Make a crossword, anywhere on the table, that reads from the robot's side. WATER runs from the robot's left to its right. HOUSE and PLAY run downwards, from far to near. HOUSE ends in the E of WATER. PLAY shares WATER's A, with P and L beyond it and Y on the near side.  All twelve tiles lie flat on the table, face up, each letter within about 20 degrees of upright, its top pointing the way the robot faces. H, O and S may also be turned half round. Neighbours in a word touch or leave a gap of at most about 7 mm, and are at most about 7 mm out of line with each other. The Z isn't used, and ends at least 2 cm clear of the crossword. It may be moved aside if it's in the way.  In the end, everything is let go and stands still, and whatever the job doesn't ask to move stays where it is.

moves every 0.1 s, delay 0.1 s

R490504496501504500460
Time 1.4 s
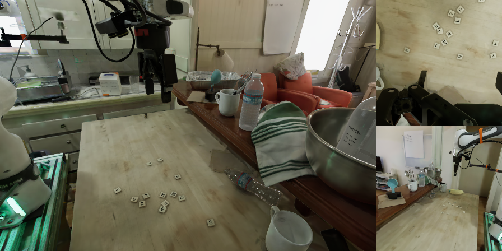C527 R483541359505600495445507583089e362462347

R480508492501508500460
R469522488502514500460
R462532484502517500460
R460548484503520499464
R461561485502520498473
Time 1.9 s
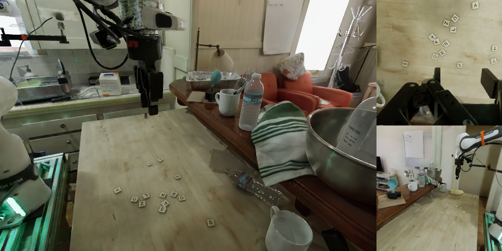C527 R475550356501600496457504590048e358463347

R466570488502521498483
R470575489502521498492
R476577491502521498500
R481578491501521498500
R486578492501521499500
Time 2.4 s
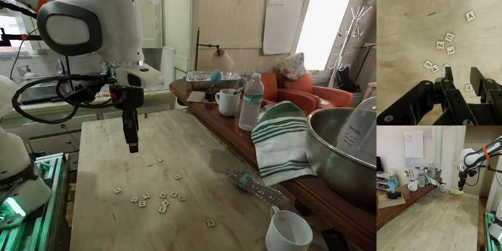C527 R465578353501600499481501598030e358463347

R490579493501521500500
R495572493501521501500
R498566494501520502500
R501554495501518502500
R503544496500517501500
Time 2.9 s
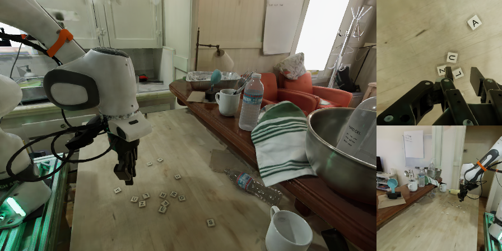C527 R461604352500600500505500600030e372461350

R503531496500512500500
R503520497500508500500
R503510498500505500500
R503504499500503499500
R504500500
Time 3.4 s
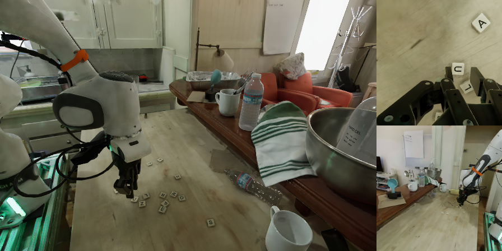C527 R461612352499600500513501599030e383462352

R504499500
R503499500
R503499500
R502499500
hold
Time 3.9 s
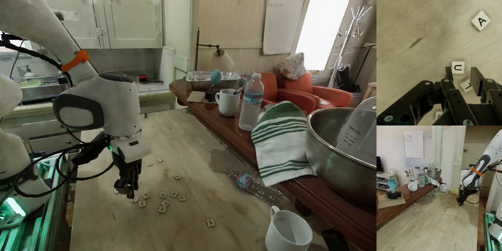C527 R461612352500600500514500599030e384462353

hold
hold
hold
R500506500
R500512500
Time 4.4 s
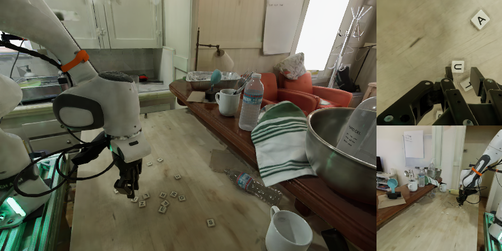C527 R462612352500600500515500599030e384462353

R499518500
R498523500
R497522500
R497518501
R498513501
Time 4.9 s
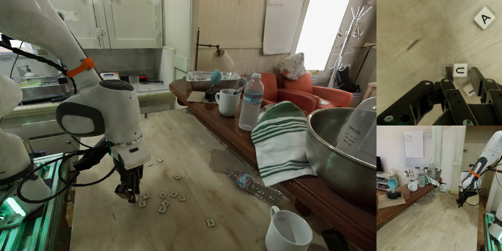C527 R462618351501600500517500598030e390463354

R499508502
R499505502
R500503502
R500502502
R500502502
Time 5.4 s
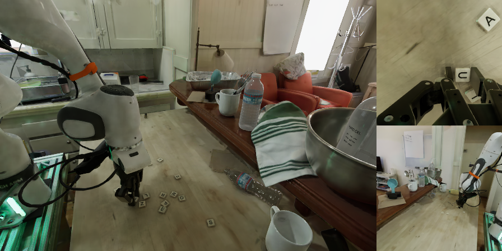C527 R462620351501600499517500598030e393463354

R499502502
R499502502
R499502501
R499502500
R499502499
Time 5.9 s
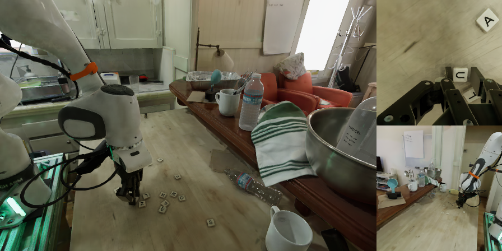C527 R462620352501600500515500599030e393463355

R499502499
R499502499
R499502499
R499502499
R499500499
R499497499
R499497499
R499498499
R499498499
R499498499
R499498499500501501470
R499498499500501501470
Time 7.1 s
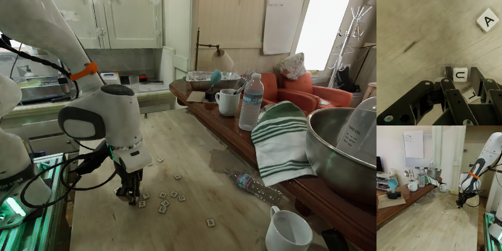C527 R462619352501600500515500599028e393463354

R498498499500501501473
R498499500500501501482
R498499500500500501483
R498499500500500501483
R498499500
R498499500
R498499500
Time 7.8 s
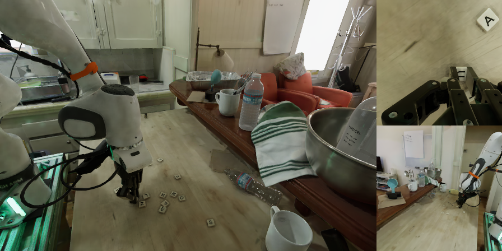C527 R462619352500600500515500599017e393463354

hold
R499494500
R499489500
R506482495500513500490
R514475489500526499490
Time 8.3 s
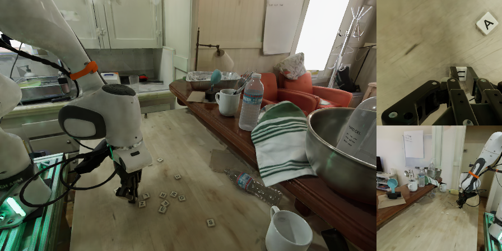C527 R461619352498600500516500599018e392463354

R528474478500542498490
R538475467499552497490
R548481457499558498490
R555487451499561498490
R560496448499551499490
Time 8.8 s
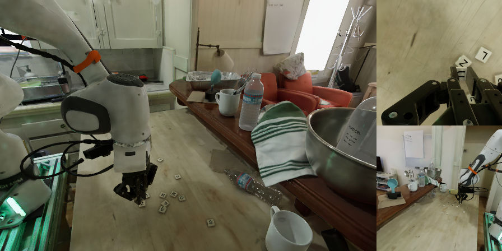C527 R470611343500600501565500576018e391463353

R562504447499541500490
R558513452499525501490
R554518457499514501490
R544522466499507501490
R535524474500503501490
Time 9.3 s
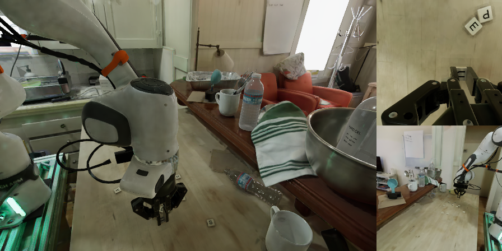C527 R488610327501600500590500543018e403467352

R524522483
R516519490
R511515495
R509512497
R509509498
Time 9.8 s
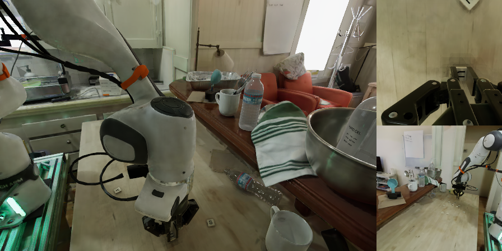C527 R492617322498600500591502541018e414471352

R509507497
R509505497
R509504497500499497490
R509503497500499497490
R509503497500499497490
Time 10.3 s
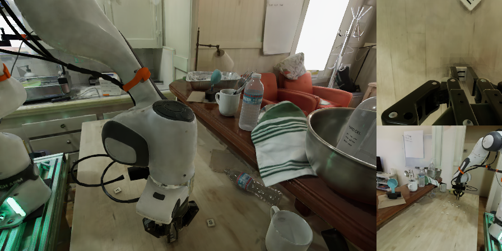C527 R493618322498600500591502541018e415472352

R508503497
R506503497
R504502499
R502501500
hold
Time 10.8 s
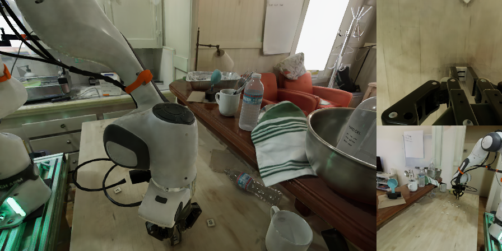C527 R495619321500600500591500542018e416473351

hold
hold
hold
R499499500500500500518
R499499500500500500518
R499499500500500500518
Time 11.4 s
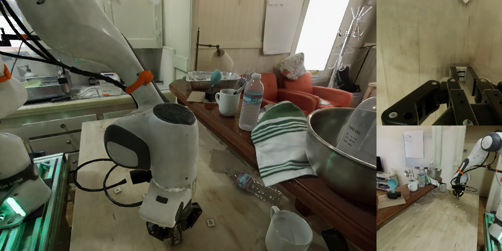C527 R495619321500600500591500542018e416473351

R499499500500500500517
R499499500500500500508
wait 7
R499494500
R499489500
R507482504500504500500
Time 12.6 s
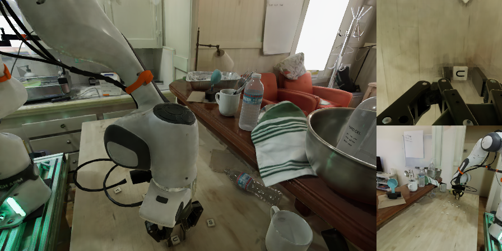C527 R495619321500600500591500542036e416473351

R514476508500507500500
R529477517500511501494
R542481524500514502494
R550491527500516503500
R553502526499517503500
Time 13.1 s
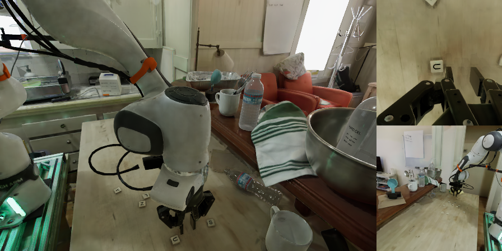C527 R504611325503600501594497533030e416473352

R546515520499516503500
R538524515499514504500
R525525508499510504500
R515522504499507503500
R508516502499504503500
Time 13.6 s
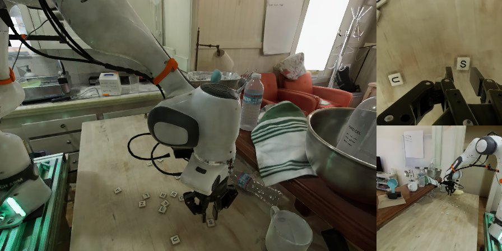C527 R518613331502600500598498519030e423478356

R505510502500503502500
R504506502500503502500
R504504503500503502500
R503504503500503502500
R502505503500503502500
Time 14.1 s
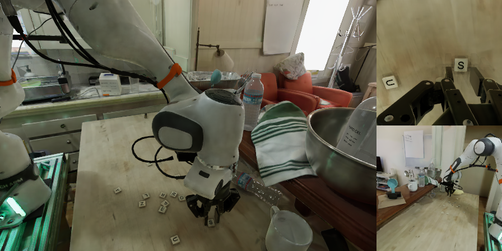C527 R519615331502600500598498518030e426480356

R502505502
R501504502
R501503502
hold
hold
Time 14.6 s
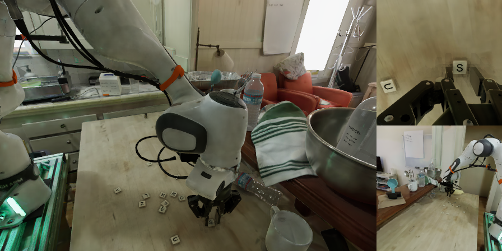C527 R519617332500600500599500515030e427481356

hold
R499498500
R499498499
R499498499
R499498500
R499498500
R499498500
R499498500
R499501500500499500500
R499503501
R498506501
R499509501
R499509501
R499510501
R499509501
R500508501
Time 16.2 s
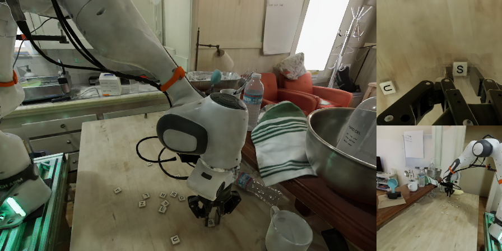C527 R519617332499600500599501515030e428481357

R500507501
R501506501
R501505501
R501504500
R501503499
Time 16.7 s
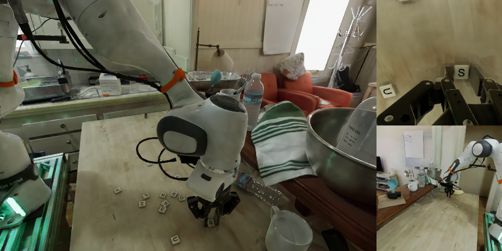C527 R519619332499600500599501515030e428482357

R501501498
hold
hold
hold
hold
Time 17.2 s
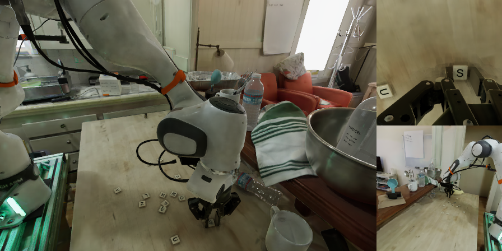C527 R519619332500600500599500516030e429482357

hold
hold
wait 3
R499499501500499500471
R499499501500499500471
R499499501500499500473
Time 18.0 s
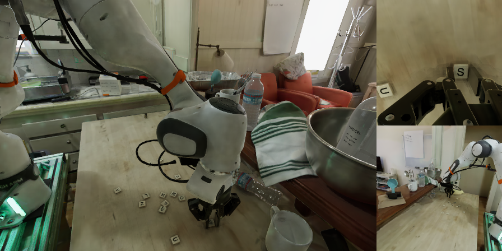C527 R519619332500600500599500517022e429482357

R499499501500500500483
R499499500500500500483
R499499500500500500483
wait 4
R499494500
R500489500
R493483497500512500490
R485479493500525500490
R470480486500541501490
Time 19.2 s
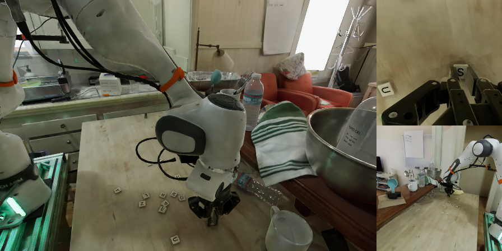C527 R519616331501600500600499509018e426480356

R458482482500552501490
R445487480500558501490
R438492479500561501490
R441497481500560500490
R446500483500559499490
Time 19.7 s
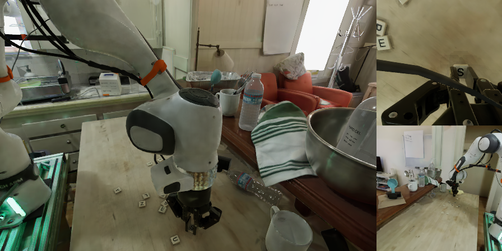C527 R503613323499600499587501451018e418474356

R459504488500552499490
R470507492500547499490
R485507497500532499490
R496507499500519499490
R503505500499510498490
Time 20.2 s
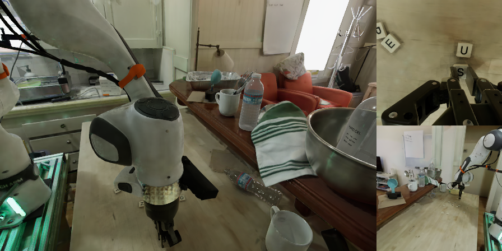C527 R488616319498600501547501412018e412470355

R506504499499506499490
R507504498498504499490
R507505498498503499490
R508505498498503499490
R508506498498503500490
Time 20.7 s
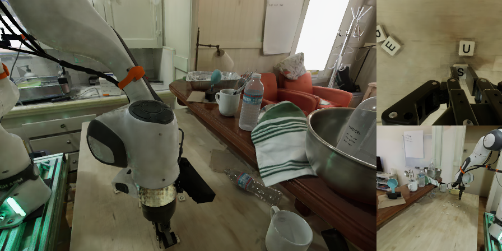C527 R488617319500600501543501410018e412470355

R508505498
R508505497
R509504497
R509503497
R509503497
R509503497
R509503497
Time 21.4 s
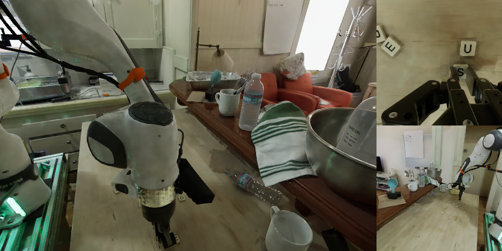C527 R488618319500600501543501410018e412471355

R508502497
R506501496
R503500496
R501499498
hold
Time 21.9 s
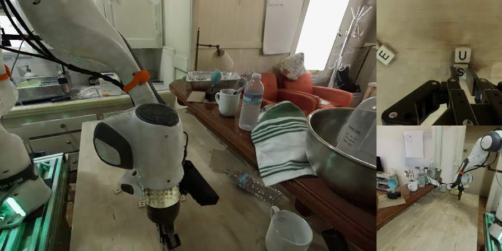C527 R490619318500600499541499409018e415472357

R498498501
R498499502
R498499502
R498499502
R498499502
R498499502
R498499502
R498499502
R498499502
R499499501
R499498501
R499498501
R499498501501500499518
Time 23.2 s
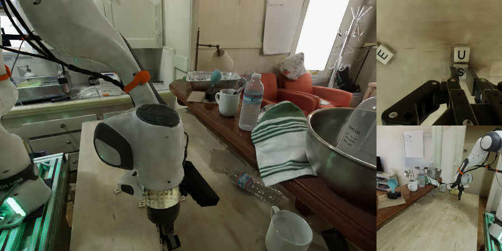C527 R490619318499600499541500409018e415472357

R499498501501500499518
R499499501501500500518
R499499501501499500510
R498500500
hold
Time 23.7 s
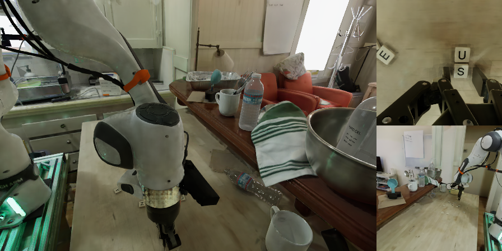C527 R490619319500600500541500409036e414472357

hold
hold
hold
hold
hold
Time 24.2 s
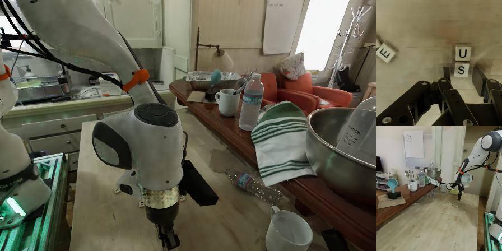C527 R489619318499600500541500409036e414472356

hold
R501495501
R501490501
R499485509500490500500
R496480517499479500500
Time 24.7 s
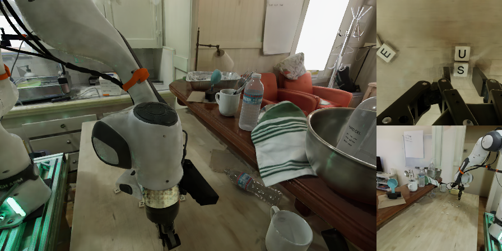C527 R490618319500600501542501409036e413471356

R491482533499466500495
R487486547499458500494
R484493555499454500500
R483500555499454500500
R486507544499458500500
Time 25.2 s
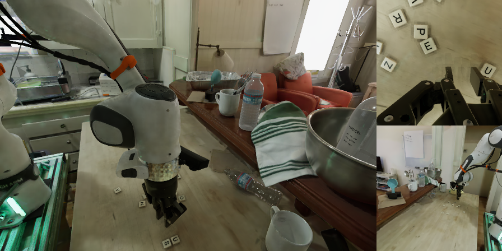C527 R487613332500600501577501436030e405467356

R490512532498463499500
R495514516498475499500
R498515505498486499500
R501514499498494499500
R503514497498497499500
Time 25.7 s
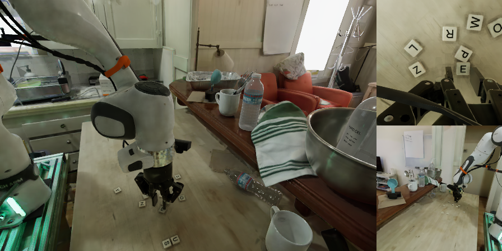C527 R483615344499600502595501469030e403466357

R504514496497499499500
R504513496497499499500
R504512496
R504511496
R504510496
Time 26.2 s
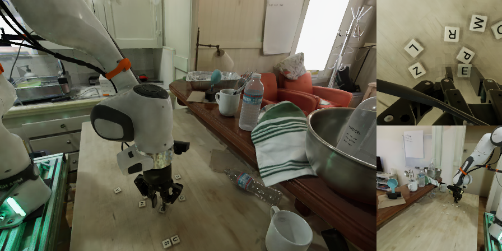C527 R483616344500600502595501470030e404467357

R504509496
R504509496
R504508497
R503506498
R503503499
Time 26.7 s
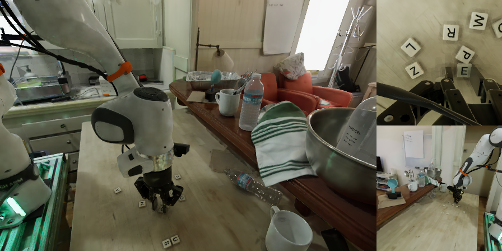C527 R483618343500600500595500470030e406467358

R503500500
R504499501
R504498501
R502498501
hold
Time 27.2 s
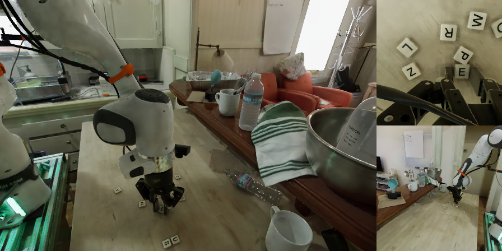C527 R484619343501600500595499470030e407468359

hold
hold
hold
hold
hold
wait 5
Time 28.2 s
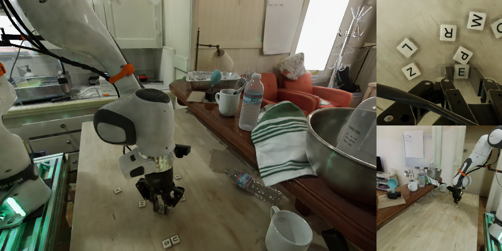C527 R484619343500600500595500470030e407468359

hold
R500499501500501500470
R500499501500501500470
R500499500500501500473
R500499500500501500483
R500499500500500500483
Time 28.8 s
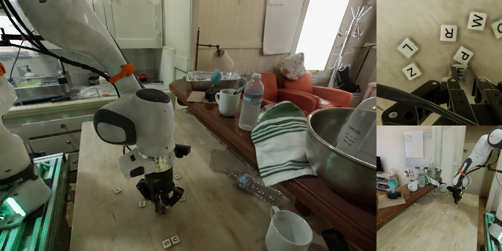C527 R484619343500600500595500470017e407468359

R500499500500500500483
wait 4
R500495500
R500490500
R500483491500510500490
R500477482500521500490
R500478464500533500490
R499482451500541499490
R499491444500544499490
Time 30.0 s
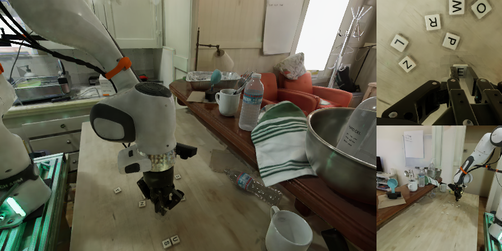C527 R485614337500600500586500449017e404467356

R499498442500545500490
R500507452500541500490
R502514462500536500490
R503519476499524501490
R504521486499513501490
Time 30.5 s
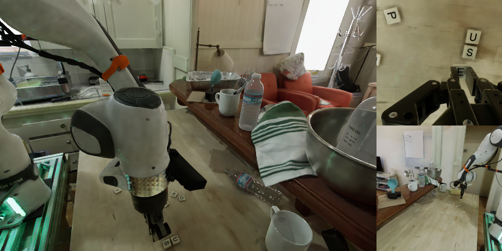C527 R483613318500600501546501411017e405467353

R505519492498506501490
R505516494498503500490
R505513495
R505511495
R506509494
